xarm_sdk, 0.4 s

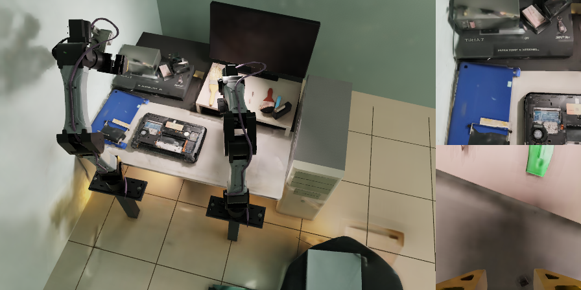R 345 -136 112, 19 2 -98, 31 -95 4, 26. L 276 275 375, 62 -2 -78, 0 -100 2, 94. Camera -473 -274 1284, 49 12 -86, 23 -97 0
right.set_servo_cartesian([344.9, -135.7, 111.9, 177.4, -10.9, 18.5])
right.set_gripper_position(238)
left.set_servo_cartesian([275.5, 275.4, 375.2, 178.7, -38.6, 0.6])
left.set_gripper_position(850)

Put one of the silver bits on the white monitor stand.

right.set_servo_cartesian([272.2, -162.8, 105.9, 179.2, -6.6, 28.7])
right.set_gripper_position(232)
left.set_servo_cartesian([275.5, 275.2, 375.1, 178.7, -38.6, 0.6])
